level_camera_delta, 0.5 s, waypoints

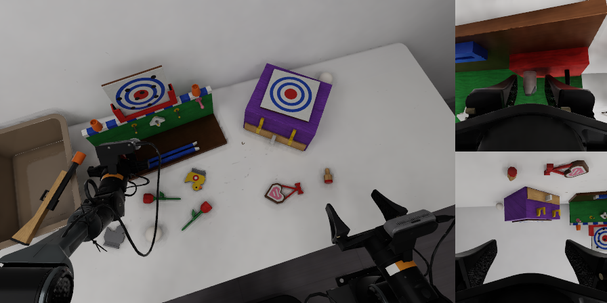R 262 599 134, -28 32 90, -96 -3 -28, 100. L -277 718 299, -12 58 81, -99 0 -15, 35. Camera 767, 0 92 39, 100 0 0

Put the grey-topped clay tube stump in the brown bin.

L500500500500501500472
